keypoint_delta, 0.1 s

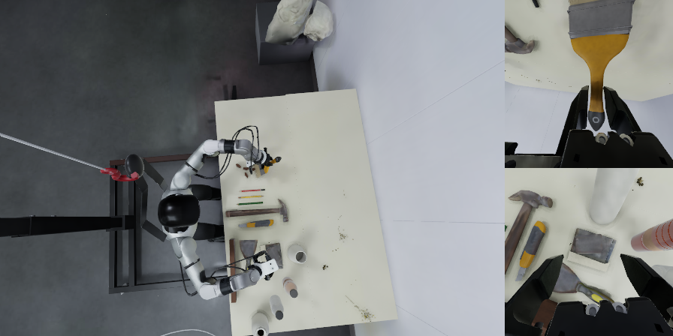R 83 1242 -198, 51 83 23, 41 0 -91, 82. L 104 1233 261, 59 80 -7, -4 11 99, 21. Camera 1360, 1 98 19, 100 -1 0

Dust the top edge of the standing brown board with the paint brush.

R500500500498500504502500496 L473510499482510476481514518
